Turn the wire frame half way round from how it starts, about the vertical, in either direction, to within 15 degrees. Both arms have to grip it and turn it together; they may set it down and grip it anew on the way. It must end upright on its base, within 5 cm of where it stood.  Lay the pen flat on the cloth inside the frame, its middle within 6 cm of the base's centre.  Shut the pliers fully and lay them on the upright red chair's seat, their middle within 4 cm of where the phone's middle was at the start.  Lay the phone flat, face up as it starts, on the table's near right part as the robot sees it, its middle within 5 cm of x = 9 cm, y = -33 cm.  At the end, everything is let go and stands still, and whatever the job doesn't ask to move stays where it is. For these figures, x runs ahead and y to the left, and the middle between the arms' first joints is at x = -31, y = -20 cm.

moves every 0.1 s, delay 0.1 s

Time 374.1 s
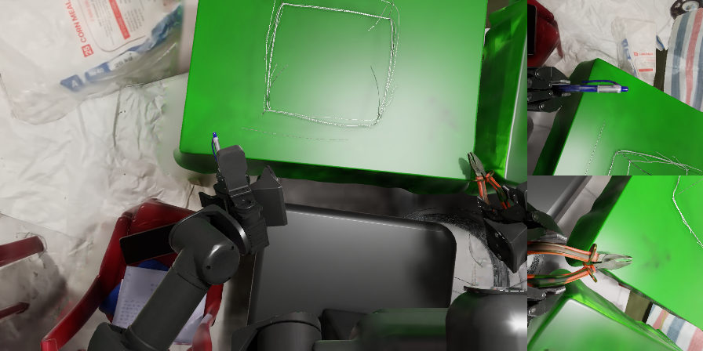C588 R635783250482583553592495539053e656714143 L485766262472582549595517525008e452701170

L531492516503512503492
L532492517503513503492
L530492516503512503492
L531492516504512503492
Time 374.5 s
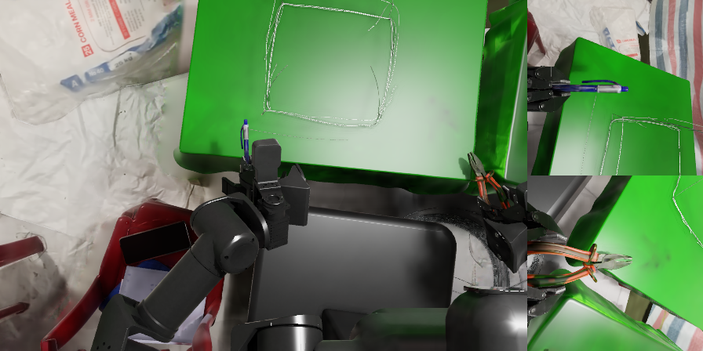C588 R635783250482583553592495539053e656714144 L498763268477579557597521509008e453706179

L533492516504513503492
L531492515504512502492
L530492516504512502492
L532492516504513502492e516517519
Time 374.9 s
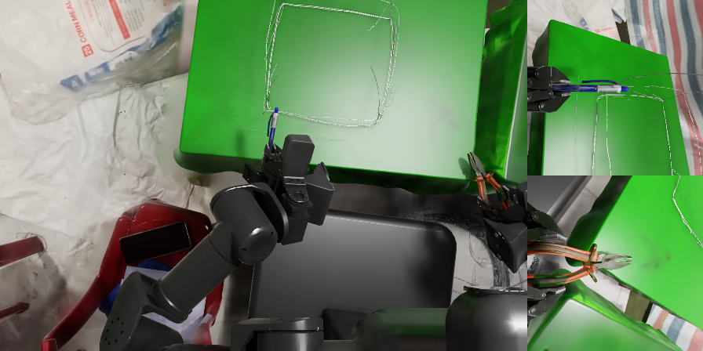C588 R635783250482583553592495539053e656714144 L510760274485575564597525494008e457711187

Re505498502 L531493516504512502492e516516518
Re505498502 L530493516504511502492
L531493517504512502492
L531493516504512501492
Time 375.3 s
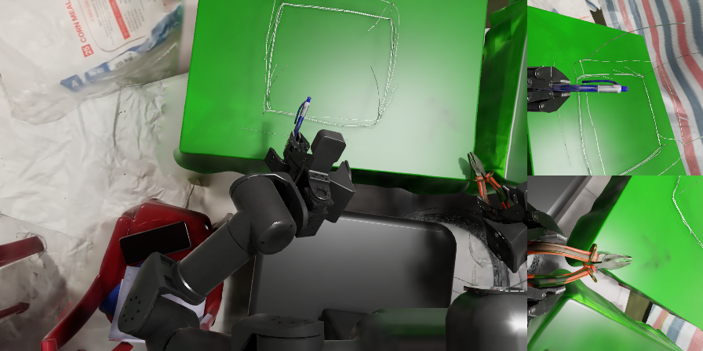C588 R635783250482583553592495539053e657713144 L523757281494570571593529479008e463717195

L530493517504513501492
L530492518503514502492
L524493515502511502492
L517494519499513502492
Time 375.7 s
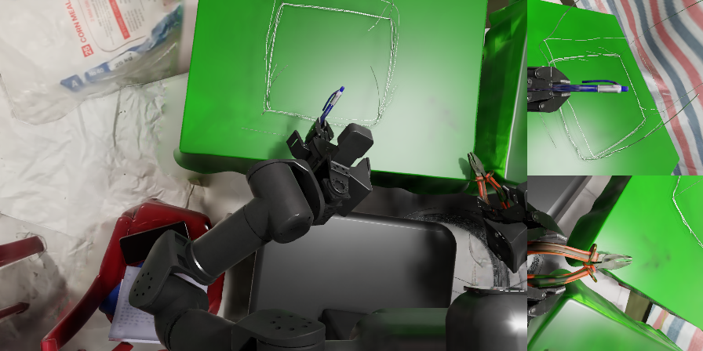C588 R635783250482583553592495539053e657713144 L535754287506567574588532464008e466718205

L512495523496516504492
L504493530494516505492
L502494529492516505492
L498493530493515506492
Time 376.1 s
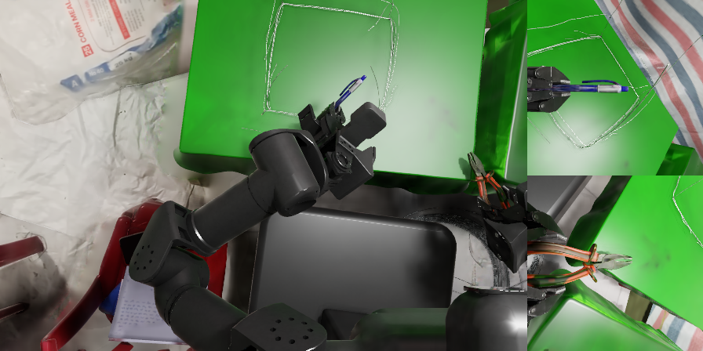C588 R635783250482583553592495539053e657713144 L541752295521573565575531442008e467712218

L499493529493515506492
L499494529492516507492e498456541
L499494529492516508492e500453540
L497494530494515509492
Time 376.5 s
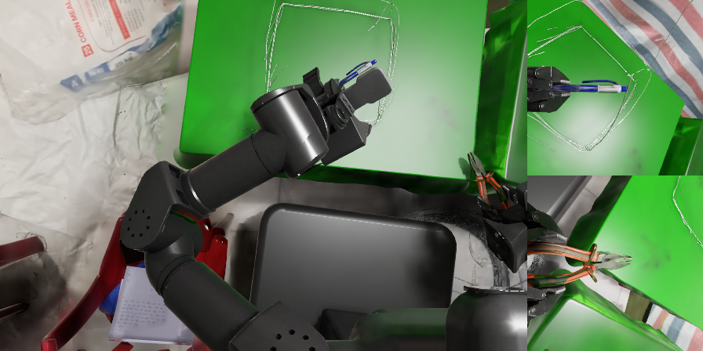C588 R635783250482583553592495539053e657713144 L543750306529582550556528422008e467698234

L499495529494515508492
L499497528493514508492
L497498529493513509492
L495509525494508508492
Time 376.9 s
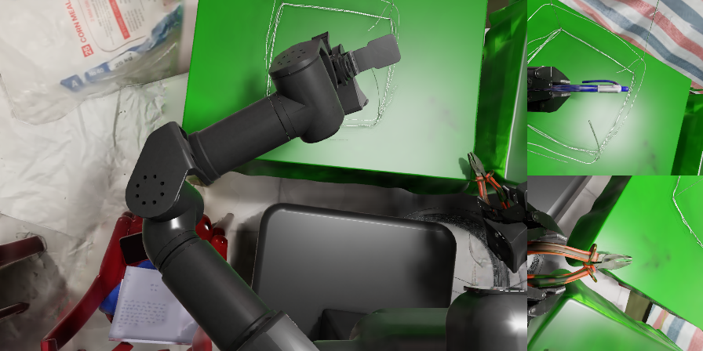C588 R635783250482583553592495539053e657713144 L544748317530589534533524409008e471683247

L492520521496502507492
L491532514496498506492
L492534512498495506492
L493527507498495504492
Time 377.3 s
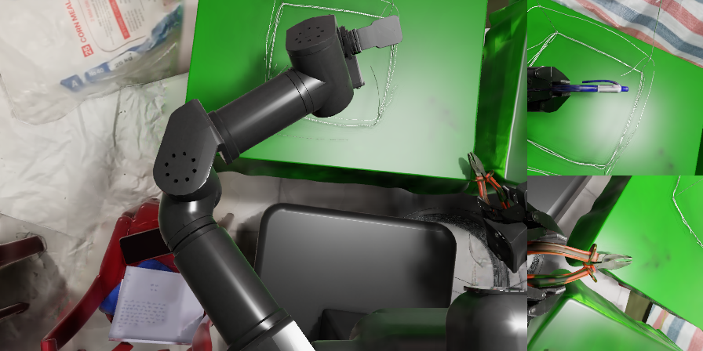C588 R635783250482583553592495539053e657713144 L543756325522593529528522407008e480680253

L493527506498495504492
L492531510498495504492
L495527506498496503492
L494528505497496503492
